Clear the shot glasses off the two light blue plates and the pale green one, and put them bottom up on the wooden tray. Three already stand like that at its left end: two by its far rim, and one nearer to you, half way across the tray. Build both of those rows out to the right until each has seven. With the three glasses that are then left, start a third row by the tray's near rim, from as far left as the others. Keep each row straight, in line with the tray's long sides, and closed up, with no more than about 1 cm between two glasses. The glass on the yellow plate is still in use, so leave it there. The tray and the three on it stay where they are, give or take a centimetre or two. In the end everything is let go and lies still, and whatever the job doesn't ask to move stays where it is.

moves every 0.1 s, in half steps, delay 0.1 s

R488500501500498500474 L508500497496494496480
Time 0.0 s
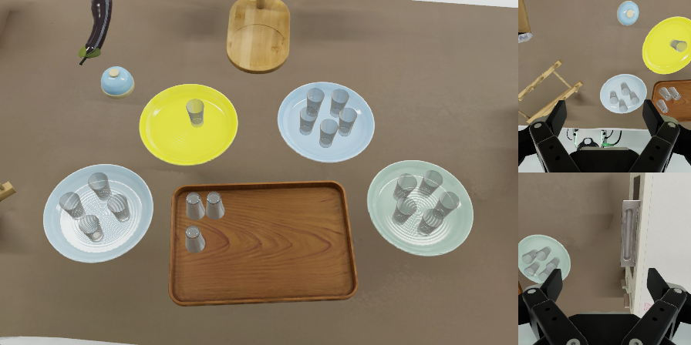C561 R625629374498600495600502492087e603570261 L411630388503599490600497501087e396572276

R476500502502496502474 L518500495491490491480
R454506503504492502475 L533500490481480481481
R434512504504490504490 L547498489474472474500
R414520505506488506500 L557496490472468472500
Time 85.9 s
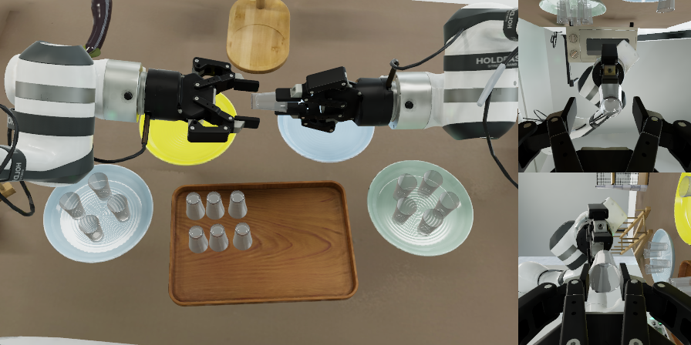C561 R505663367400500497500600500033e590580285 L501662366599511501499500600067e404575281

L507502516501496490500
L503498516502496494500
L501494514502496496500
L501494512502496496500
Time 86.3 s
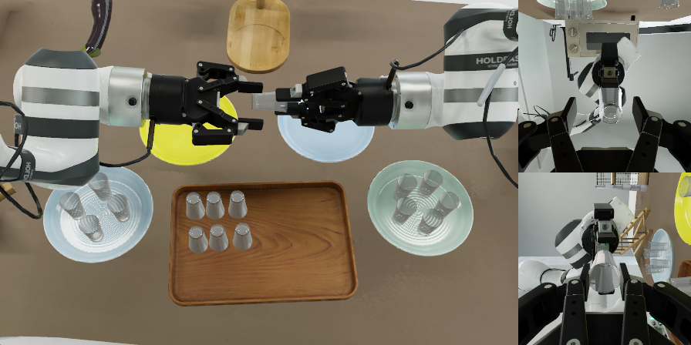C561 R505663367400500497500600500033e590580285 L502663367600508501499501600067e405576284

L499496510502496496500
L501498508
L500500506
hold
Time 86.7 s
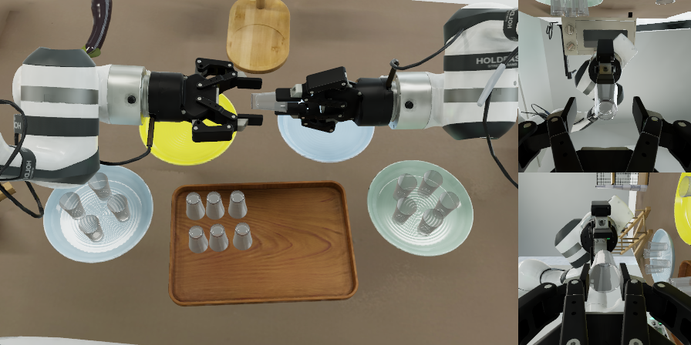C561 R505663367400500497500600500033e590580285 L502662368600507503497500600067e405576284

L502502500
L504502498
hold
hold
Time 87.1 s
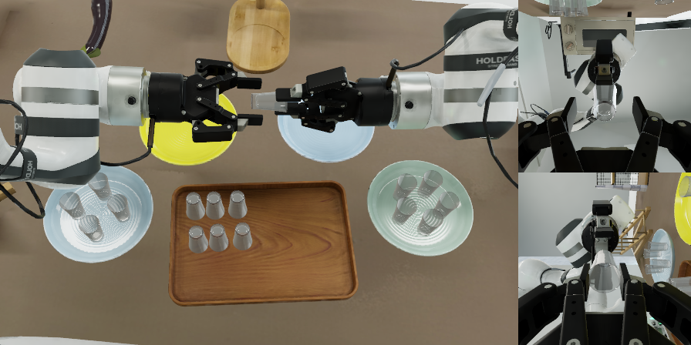C561 R505663367400500497500600500033e590580285 L502662368600506503497500600067e405576284

hold
hold
hold
L504500502499500492500
L510498501501500484500
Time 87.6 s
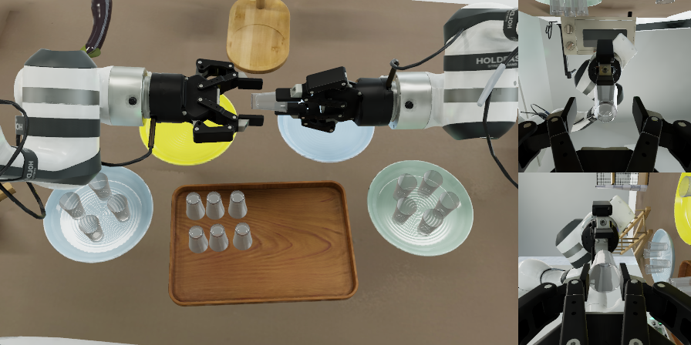C561 R505663367400500497500600500033e590580285 L502662368600506503497500600067e406576285

L508502501499500486500
L504506502499500492500
L502506502
hold
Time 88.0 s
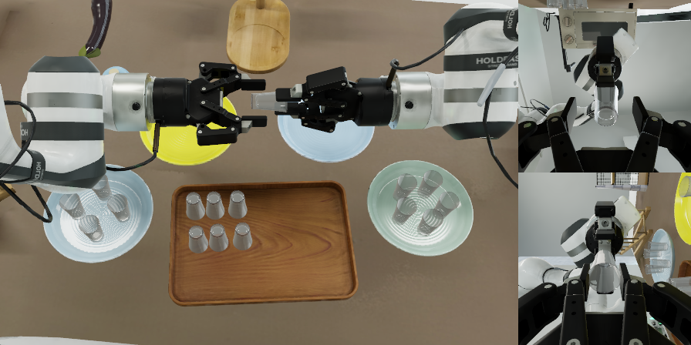C561 R505663367400500497500600500033e590580285 L503663368600500503497500600067e407577287

L500494500
L498494500
L498496500
hold
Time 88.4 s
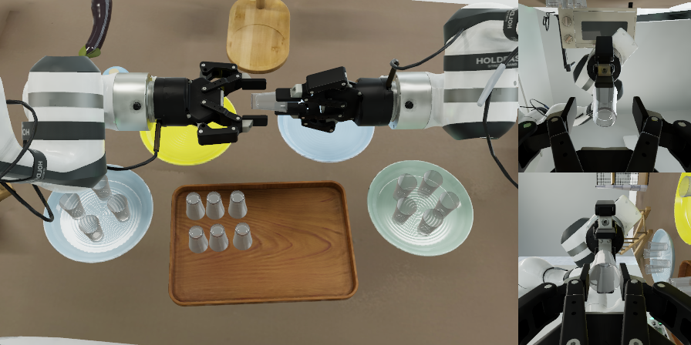C561 R505663367400500497500600500033e590580285 L504663368600500503497500600067e407577287

hold
hold
L498498498500500500460
L498500498500500500460
L498500498500500500460
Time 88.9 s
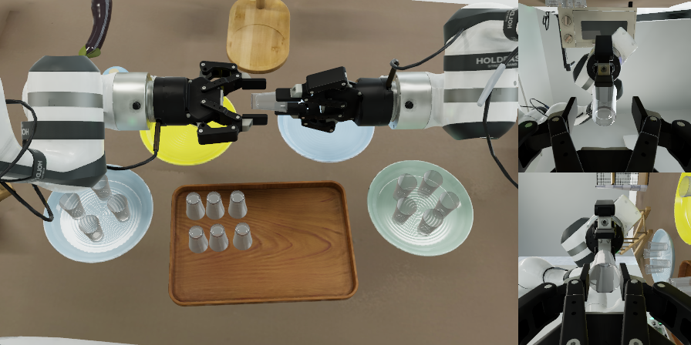C561 R505663367400500497500600500033e590580285 L503662368600500503497500600048e407577287

L500500498500500500460
L500500496500502500468
L500500498500500500473
L500500498500500500473
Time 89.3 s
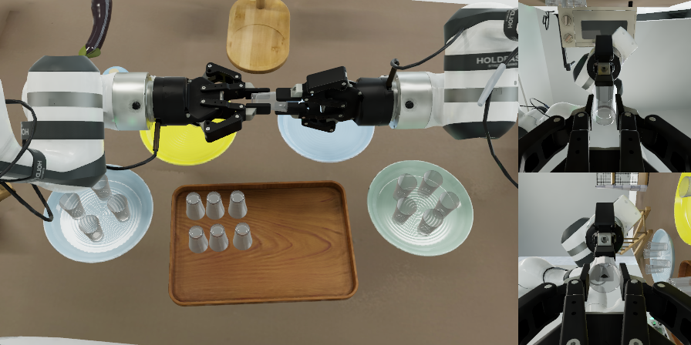C561 R505663368400500497500600500033e590580284 L503662368600500503497500600027e407577287

L500500498500500500473
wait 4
R500500498500500500528
R502500500502500500528
R508500499499500492528 L490502499499500508490
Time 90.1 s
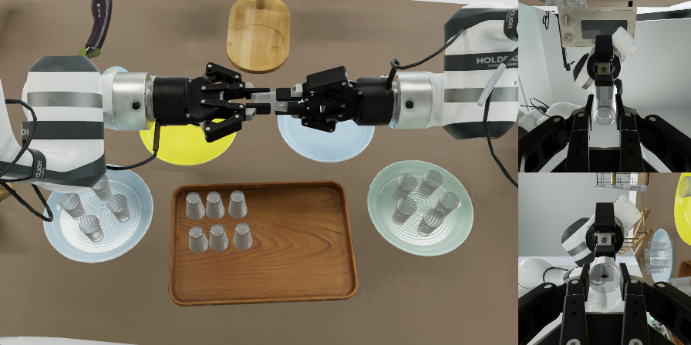C561 R505663368400500497500600500040e590580284 L503662368600499503497500600027e407577287

R514502499499500486521 L478502497499500518490
R522502505498498474509 L469504490498500534490
R529502512498498464500 L461498478497502546490
R533502522499498456500 L466490464497500554490
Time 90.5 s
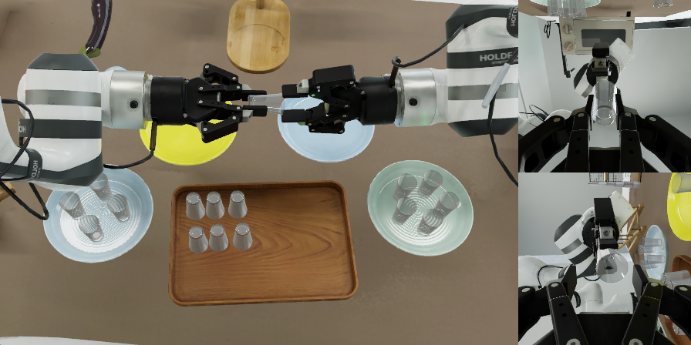C561 R508664367401509495509600498061e591579282 L501665369599511503497500600027e405576284

R532504532499500454500 L473486450498500556490
R533512540499500454500 L487494429498498558490
R533522546499498456500 L497502416498498558490
R533536550499498456500 L502510412498498558490
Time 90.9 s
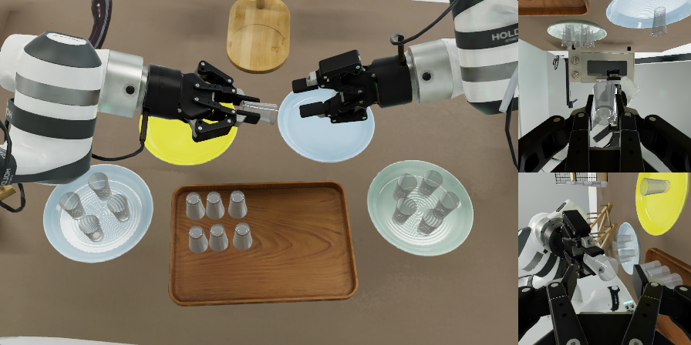C561 R514664370406532492532595498061e592576278 L499666362592538502497501600027e402572272

R536544556497498456500 L502514412500498556490
R534550558497498456500 L503518418500498556490
R532554562497498456500 L501522422500496556490
R530560564497498456500 L501524424502496556490
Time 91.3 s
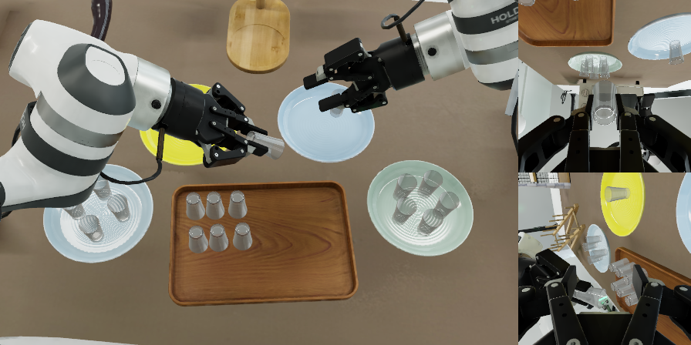C561 R521669375415552490553585498061e591577278 L502670350577564500498502600027e401570262

R530564566497496456500 L501526426501496554490
R530564568497496456500 L501526426503496554490
R531564570497496456500 L501528428503496552490
R529562570497496456500 L502526440503496552490
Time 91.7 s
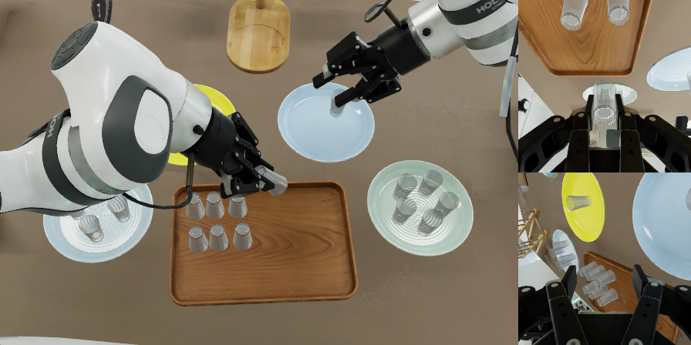C561 R527675381430570487571570498061e589579282 L504676337555583499498503600027e402570257

R528562568497498456500 L501526450503496552490
R528560566497498456500 L498524468503496550490
R524558563497498460500 L501518482503496546490
R518550555498496468500 L506512498502496536490
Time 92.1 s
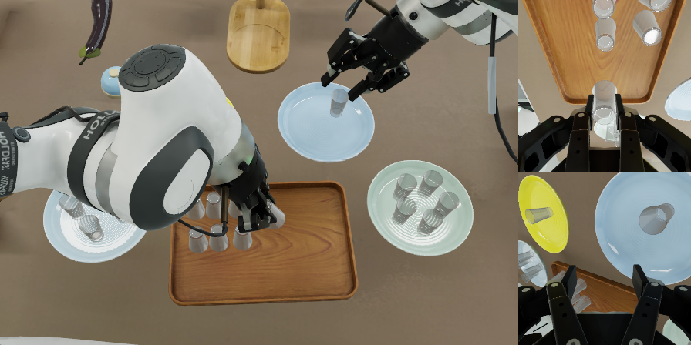C561 R533681388448584485585553498061e586583287 L503682328531595501497500600027e404570256

R513546547498496472500 L513514509500496532490
R512542537496496476500 L515516515498498528490
R510538531497498478500 L515518517498498526490
R508534526497498480500 L517516519497498522490
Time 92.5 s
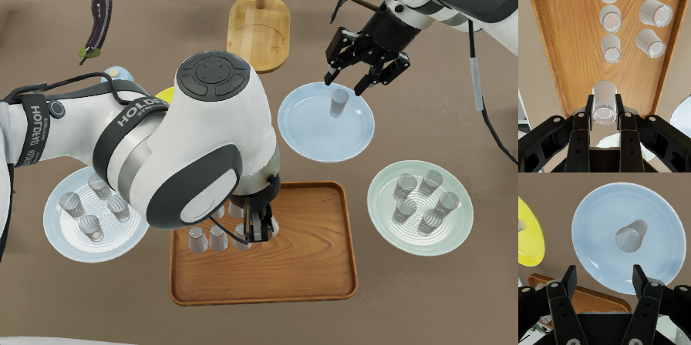C561 R535686392459590484591542499061e583586291 L503684327515599501497499600027e407571259

R503530522497498484500 L517512517499498518490
R503530520497498484500 L515508517499498516490
R505530522497496484500 L513508515501498518490
R505530522495496482500 L511506515501496518490
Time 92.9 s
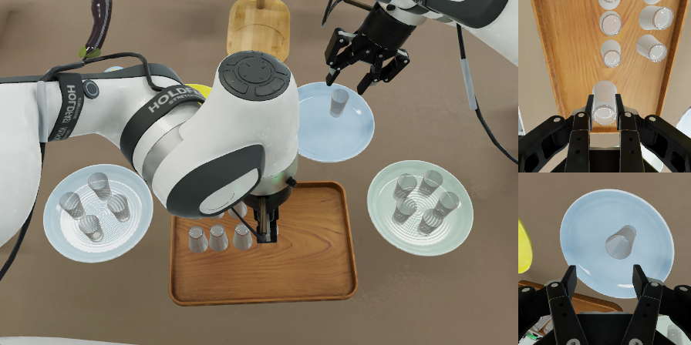C561 R537688394466593484594535500061e582588293 L503687327506600500497500600027e410572265

R501528520495498488500 L513502515501496512490
R497524516497498492500 L513500515501498508490
R497522514 L511498517
R499520510 L509496515
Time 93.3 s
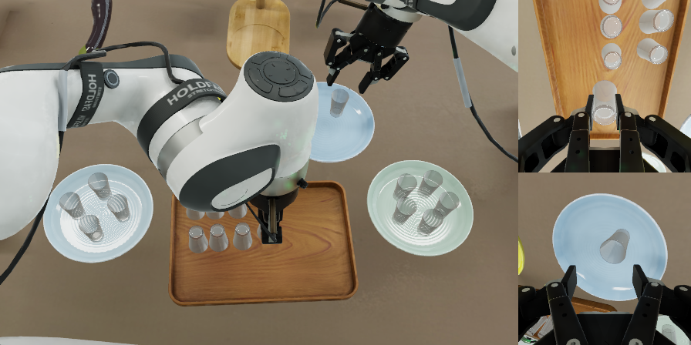C561 R537689395469594483595531500061e581590295 L504688327501600499497501600027e411573268

R499518510 L509496515
R497518510 L509496511
R497516508 L506498508
R496514506 L504500504
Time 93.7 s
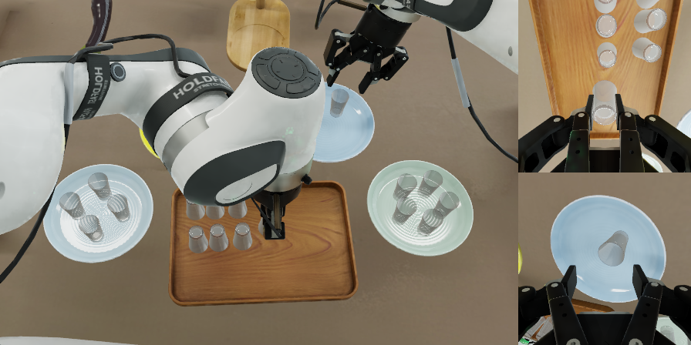C561 R537690396470594483595530500061e580591296 L504687329500600500496500600027e412573269

R498508504
hold
R502496500
R502494498
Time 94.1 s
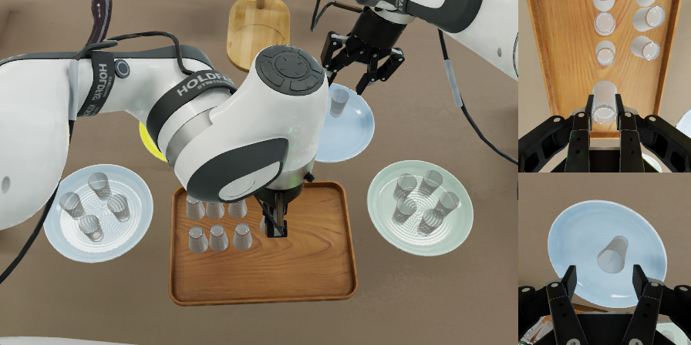C561 R537692397471594482596529501061e579592297 L505687330500600500496500600027e412573270

R502494498
R500496496
R500498496
R500498496
R500498496
R500498496
R500498496
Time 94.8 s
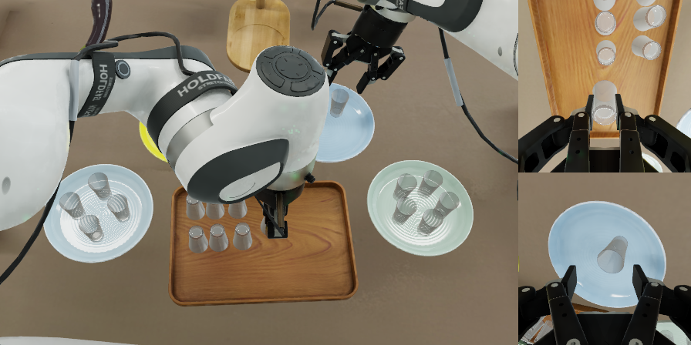C561 R537691397471594482596529500061e579592297 L505687329500600500496500600027e412573270

R500498496
R500498496
R500498496
R500498496
R500498496
R500498496
R500498496
R500500496
R502500496
hold
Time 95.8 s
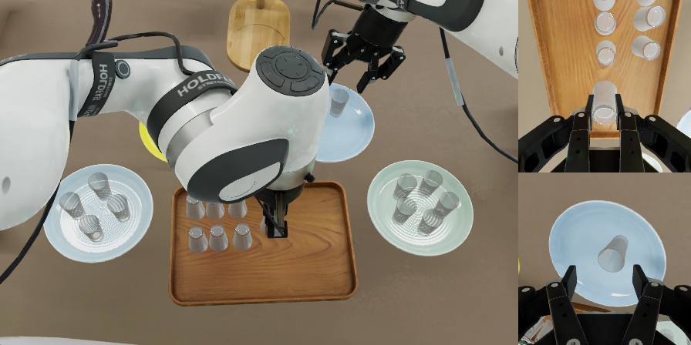C561 R537691397471594482596529500061e579592297 L505687329500600500496500600027e412573270

hold
hold
hold
hold
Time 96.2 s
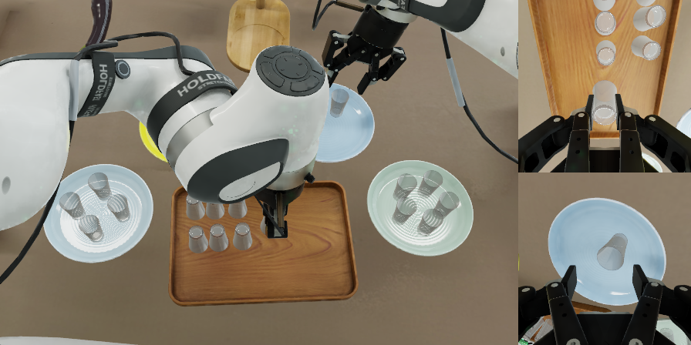C561 R537691396471594482596529500061e579591296 L505687329500600500496500600027e412573270

hold
R500506502509500485500 L498516498
R502510504516500473500 L496532498
R498512502524502462500 L496550498
R494512500527500458500 L500564500
R498512498526500462500 L504570500
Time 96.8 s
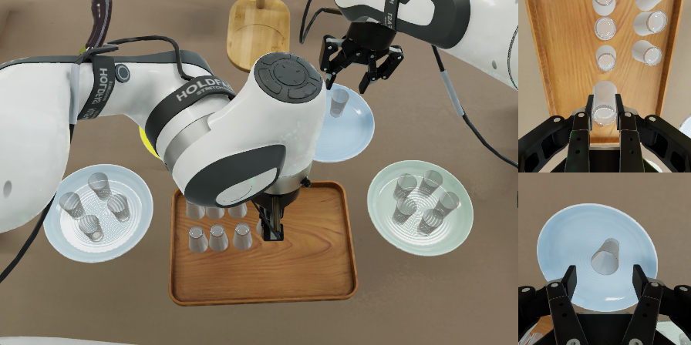C561 R537693397487599491599513503061e577590294 L503690329498600501496499600027e412573271

R504512500522500471500 L508572499
R510518503513502483500 L510564501
R516524505507502492500 L512556501
R519528509504502496500 L512544501
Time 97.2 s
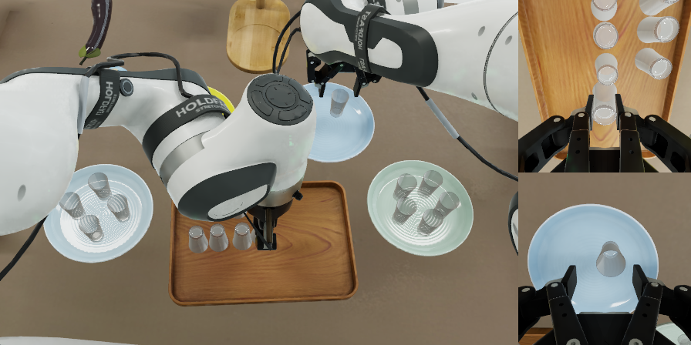C561 R536695395499600498600501504061e573588290 L501697329498600501496499600027e413574273

R517532511 L512536501
R511532511 L514528501
R507530514 L516522501
R505524516 L516520501
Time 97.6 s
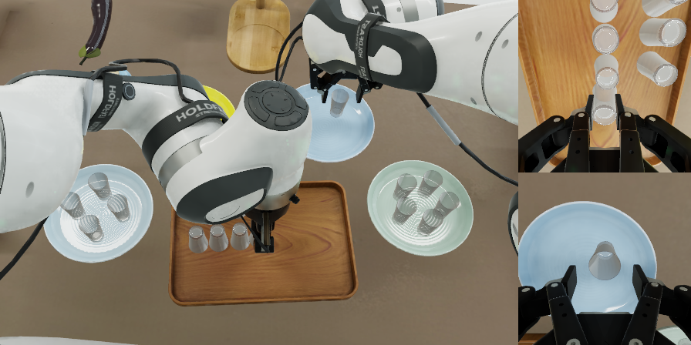C561 R538698394499600498600501503061e573588290 L501699329498600501496499600027e414574274

R503520518 L516520501
R501516518 L516520501
R501514520 L514518501
R501514520 L512514501
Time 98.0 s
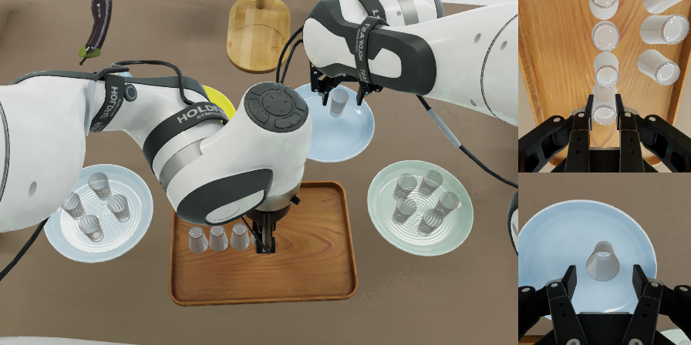C561 R538699394499600498600501503061e573589290 L502701329499600501496499600027e414575275

R501514520 L508508501
R501512518504500498460 L506500502
R501508514502500498460 L504494504
R499504512502500498460 L504492504
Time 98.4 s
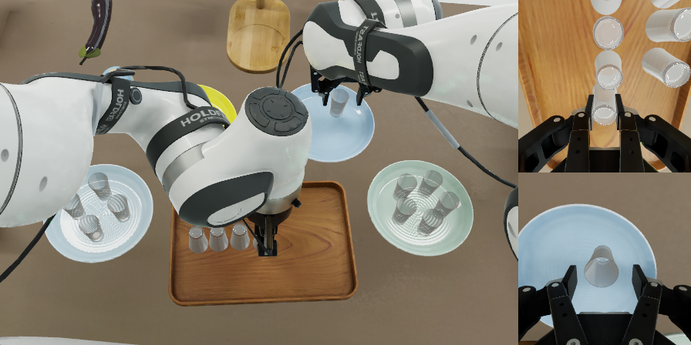C561 R538701396500600500600500503045e573589291 L502703329500600500496500600027e415575277

R497498508500500498460 L502492502
R496496506500500500467 L500496500
R498498502500500500467 L496498498
R500498498498500500467 L496500498
